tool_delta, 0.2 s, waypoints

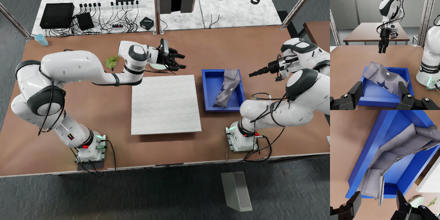R 601 985 664, -59 80 13, -73 -46 -51, 64. L 105 778 608, 93 37 6, 6 1 -100, 64. Camera 1193, 0 93 38, 100 0 0

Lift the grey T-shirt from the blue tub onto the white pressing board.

R491496496505489511499 L500500500
